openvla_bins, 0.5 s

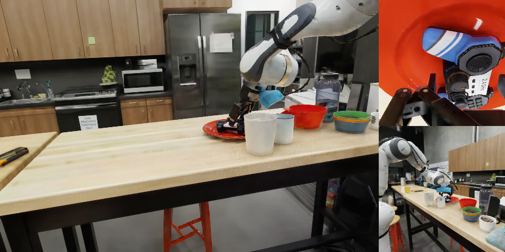R 189 -13 947, -27 80 53, -65 26 -72, 80. Camera 307, -6 -96 -28

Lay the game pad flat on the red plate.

136 79 94 127 128 127 230
